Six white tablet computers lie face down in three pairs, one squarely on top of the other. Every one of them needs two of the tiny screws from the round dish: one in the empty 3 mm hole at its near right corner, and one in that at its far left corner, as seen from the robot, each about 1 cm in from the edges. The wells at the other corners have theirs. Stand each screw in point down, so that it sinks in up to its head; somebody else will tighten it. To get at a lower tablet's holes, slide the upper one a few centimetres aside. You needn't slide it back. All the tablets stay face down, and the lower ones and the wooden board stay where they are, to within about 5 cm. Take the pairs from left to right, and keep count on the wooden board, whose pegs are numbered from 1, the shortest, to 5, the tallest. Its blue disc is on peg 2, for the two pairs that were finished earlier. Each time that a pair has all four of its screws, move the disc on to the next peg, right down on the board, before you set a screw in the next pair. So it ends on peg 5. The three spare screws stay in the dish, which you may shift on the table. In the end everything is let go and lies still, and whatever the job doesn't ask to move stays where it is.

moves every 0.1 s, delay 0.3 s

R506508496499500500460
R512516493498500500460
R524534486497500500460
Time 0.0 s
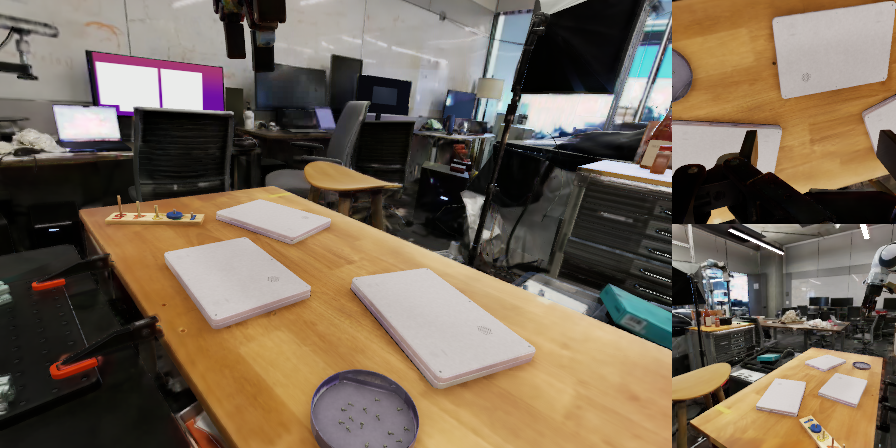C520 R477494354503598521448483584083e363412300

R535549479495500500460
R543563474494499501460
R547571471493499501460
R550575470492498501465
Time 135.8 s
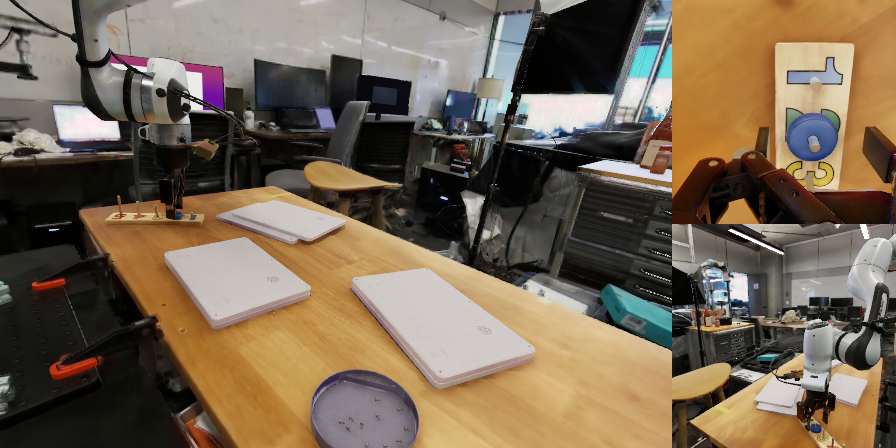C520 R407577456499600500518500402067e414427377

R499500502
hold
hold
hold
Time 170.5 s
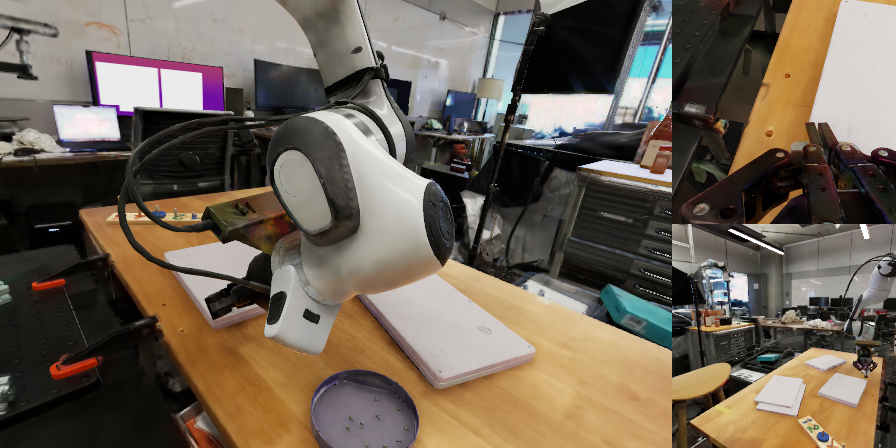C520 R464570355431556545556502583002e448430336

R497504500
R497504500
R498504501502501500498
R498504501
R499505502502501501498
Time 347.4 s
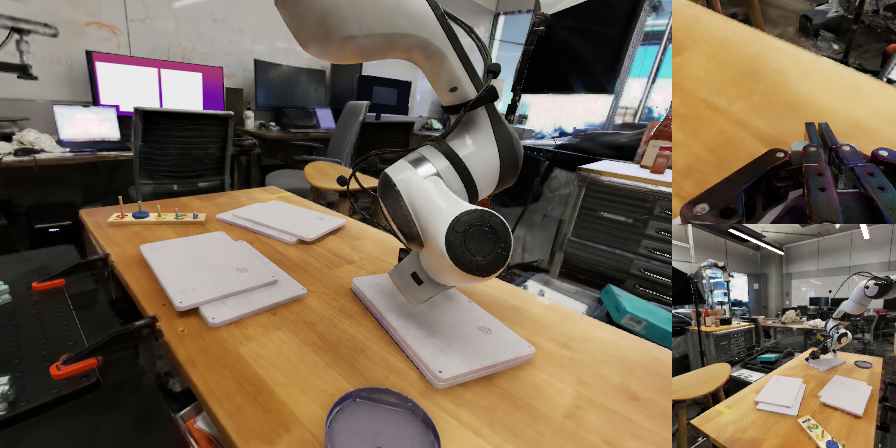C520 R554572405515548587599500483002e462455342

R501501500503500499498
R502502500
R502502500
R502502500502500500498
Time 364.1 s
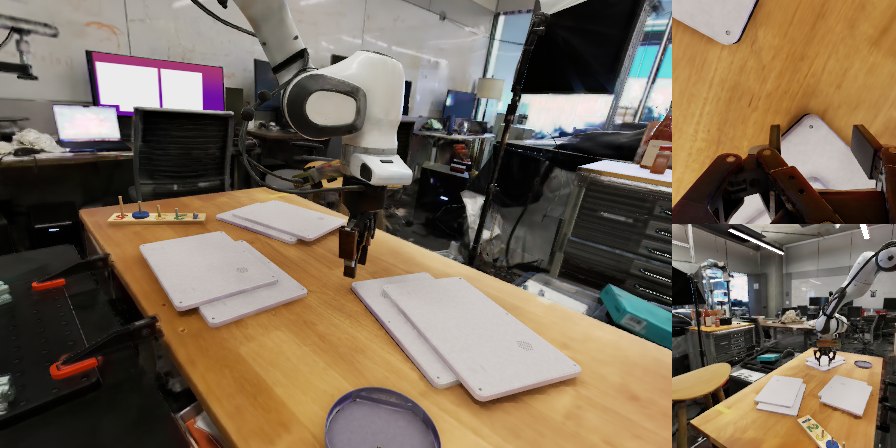C520 R516571389500600500538500592052e433428363

R502502500
R502502500
R501502500
R501502500
R501502501
R501502501
R501502501
R502502501
R502501501
R502500501
R502500501
R502500501
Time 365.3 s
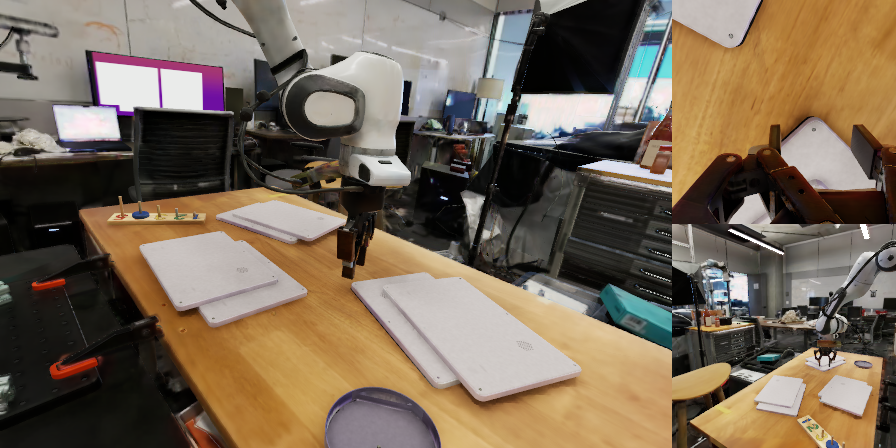C520 R516572388499600500538500592052e433428363

hold
hold
hold
hold
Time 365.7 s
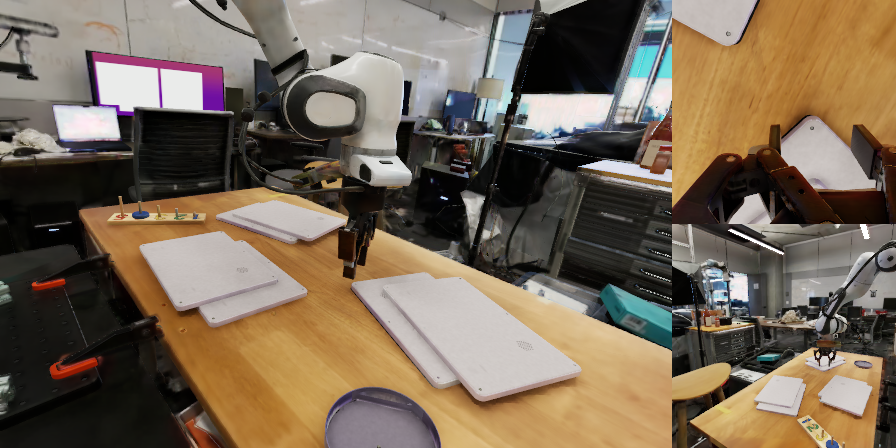C520 R516572389500600500538500592052e433429364

hold
R497503500
R494506501
R494509501
R495511501
R496512502
R498511503
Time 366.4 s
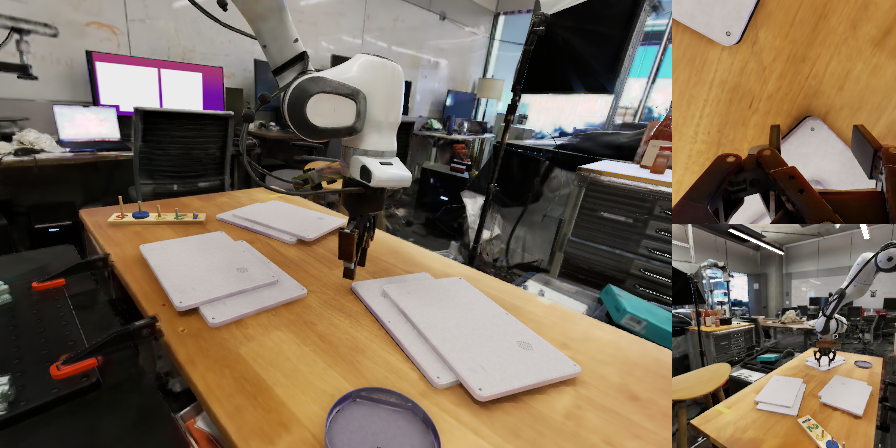C520 R516573388499600499538501592052e433429364

R499510504
R501508504502500498500
R502506505502501497500
R503505505502501497500
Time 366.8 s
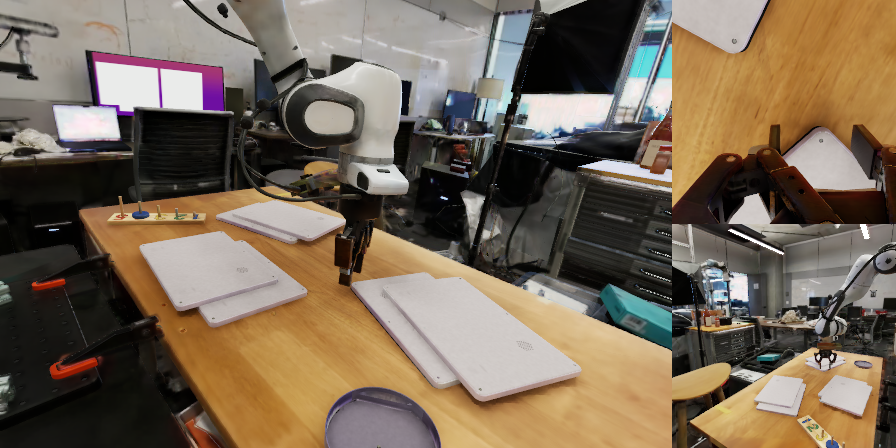C520 R515576388498600498538503593052e434430365

R503504505503501498500
R502503505503501498500
R502503505503501498500
R502502505503501498500
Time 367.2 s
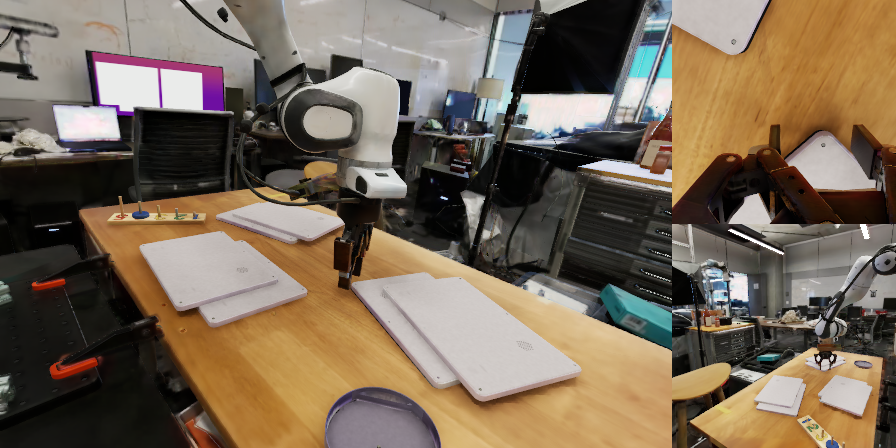C520 R514577388498600498537503593052e434431366

R502502504503501498500
R501502503
hold
hold
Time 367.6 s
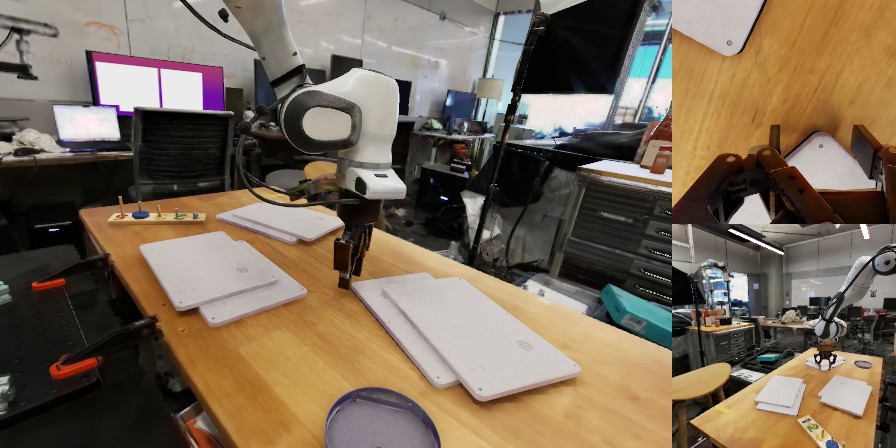C520 R515577389499600499538501592052e434432366

hold
R498499499
R498499499
R498499499
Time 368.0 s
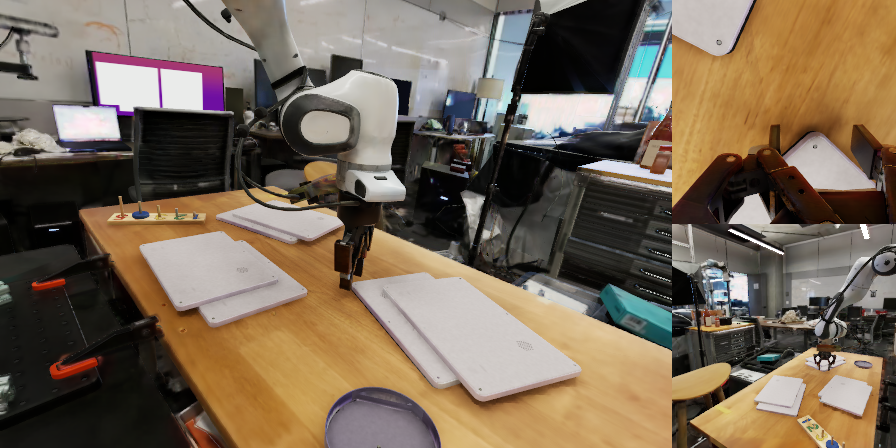C520 R516578389500600500539500592052e435432365

R498499499
R498499500
R499498500
R499498500
R499498500
R499498500
R499498500
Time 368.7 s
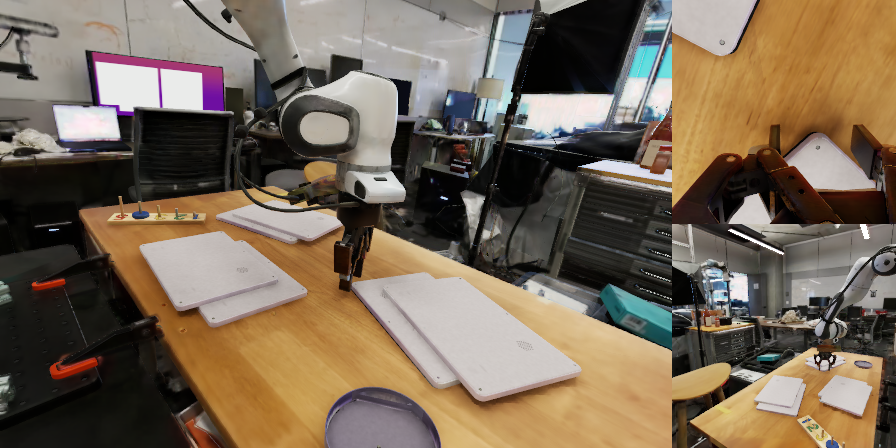C520 R515578389500600500538500592052e435432365

R499498500
hold
hold
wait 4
R500502500
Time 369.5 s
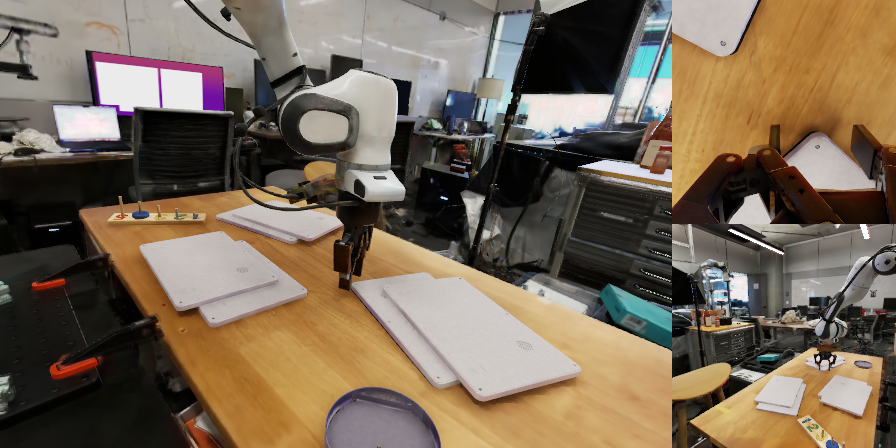C520 R515578389500600500538500592052e435431365

R503503499
R506503498
R510503496
R513503495
R516503494
R518503495
R519503495
R519504496
R519505496
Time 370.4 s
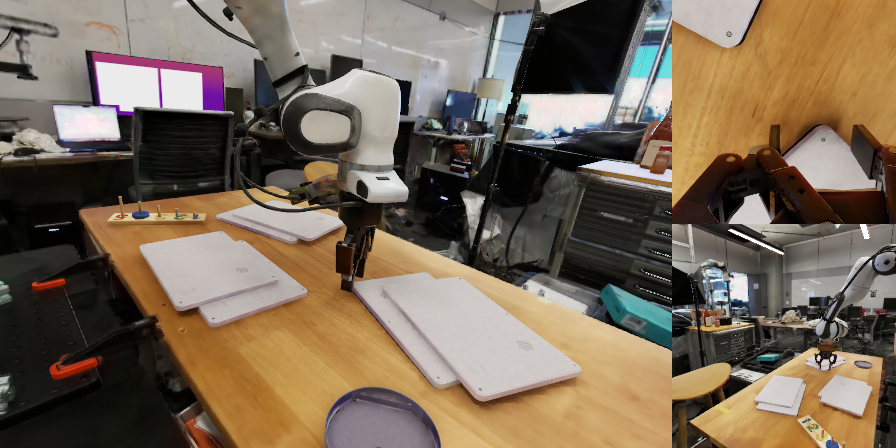C520 R517577387500600501539499592052e435431364

R518507496
R518507496
R518508496
R518507496
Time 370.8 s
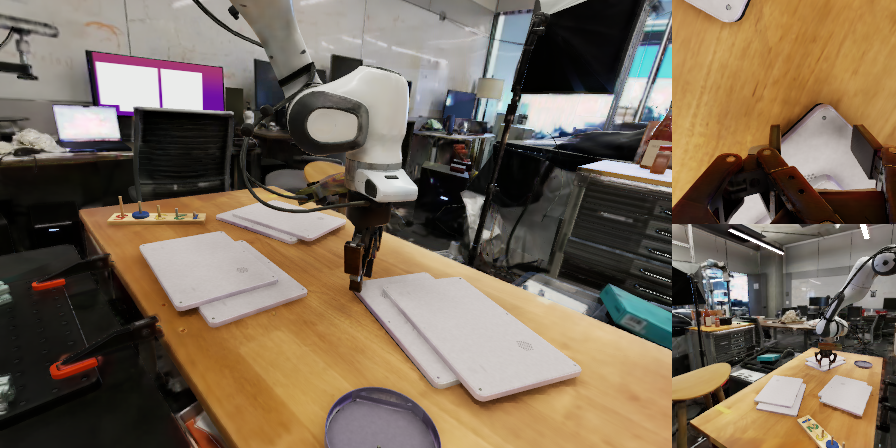C520 R520576385502600501539498592052e437432363

R518507495
R518507495
R518507495
R518507495
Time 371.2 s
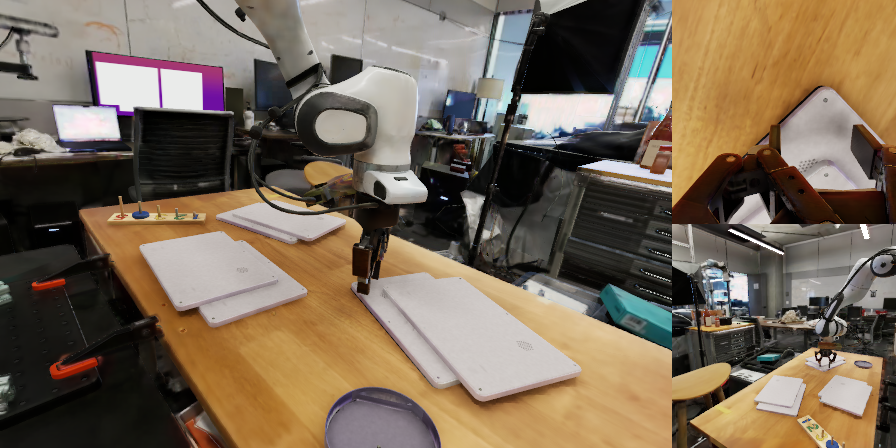C520 R524576384502600501539498592052e438433363

R518507495
R518507495
R518508495
R517508495498499502500
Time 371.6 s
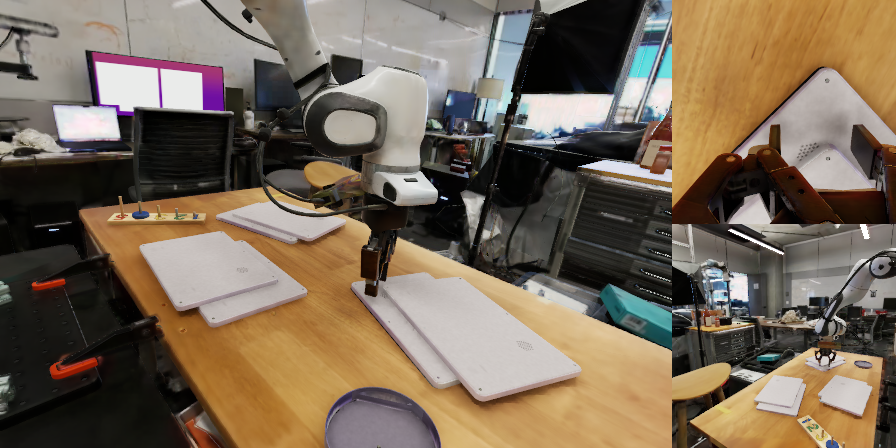C520 R527576382502600502539498592052e440434362

R517508495498499502500
R516508495498499502500
R516507494498499502500
R515507494498499502500
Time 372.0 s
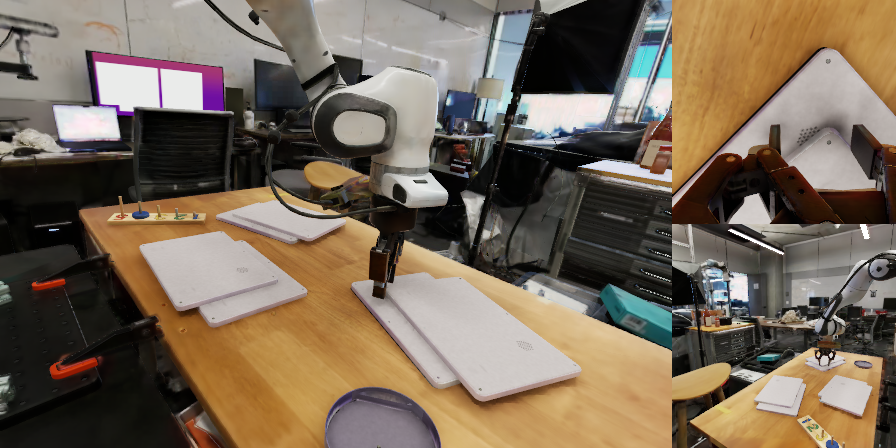C520 R530576381502600502539498592052e441435362

R514507495498499502500
R513507495498499502500
R512508496498499502500
R511508496498499502500
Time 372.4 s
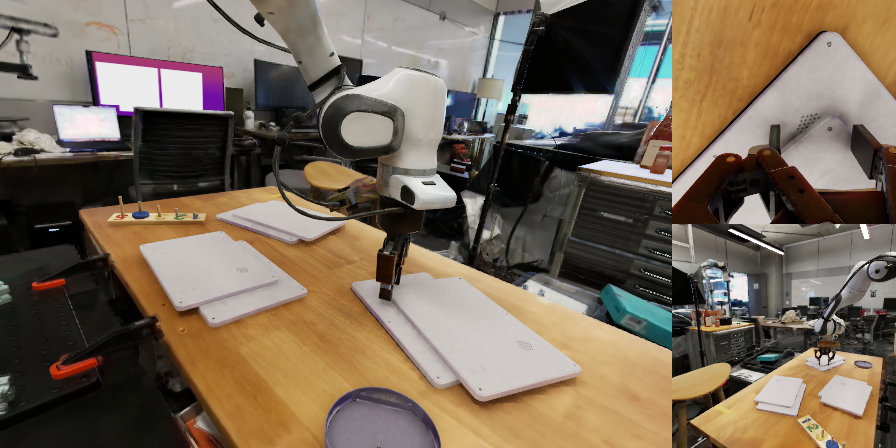C520 R532576380502600502539498592052e442436362

R510508496498500502500
R509507497498500502500
R507507497498499502500
R507507498498499502500
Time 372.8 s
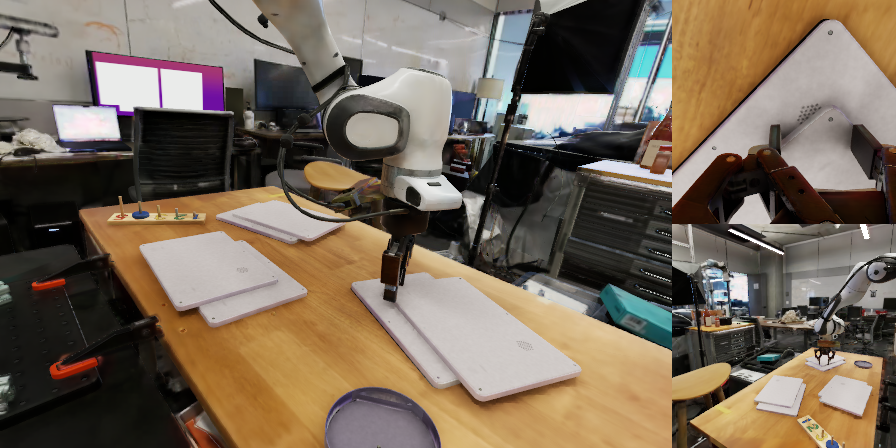C520 R534576380502600502538498592052e443437361

R500500500500500500500
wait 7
R500496500
R500491500
R500487500
R499484500
R484480507
R468477513499499502500
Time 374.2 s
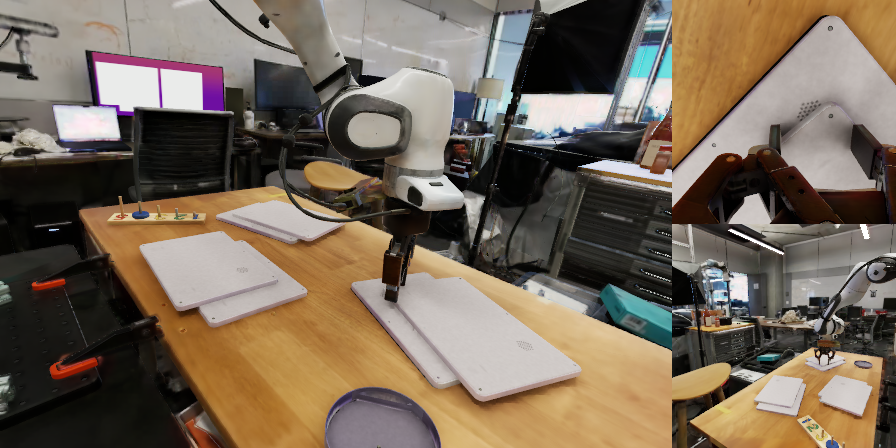C520 R534576380502600502539497592052e443437361

R452483520498499503500
R441489524497500503500
R445499519497501503500
R453506513496502501500
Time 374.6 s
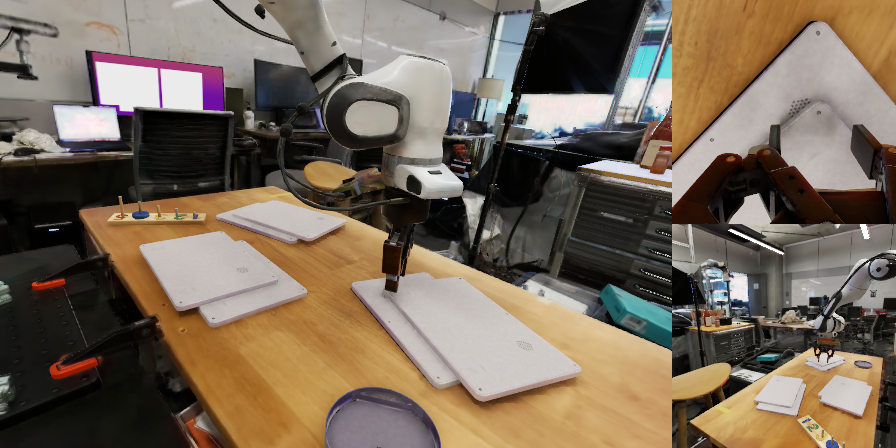C520 R531571383502600503537496593052e439433362

R471505503496502500500
R485503497497502499500
R495499494498502499500
R499496494498502498500
